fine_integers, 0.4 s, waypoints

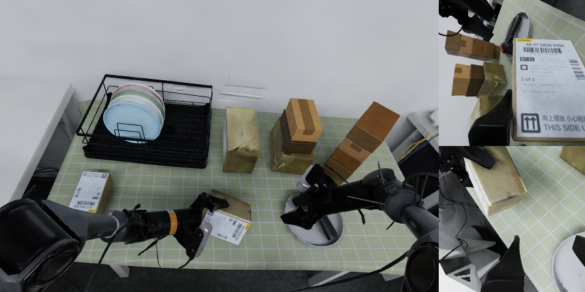R 247 -278 159, 18 53 -83, 67 -68 -30, 72. L 263 -93 109, 22 -87 -43, -40 33 -86, 80. Camera 0 4 765, 60 -16 -79, -12 -99 11
24666,-27831,15858,-24689,-8976,-5038,7208,26301,-9289,10901,7239,-25316,16539,7967

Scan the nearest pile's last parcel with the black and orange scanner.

23387,-36095,13838,-28028,-5879,-5044,7016,28215,-6917,10725,14765,-23996,13666,3980
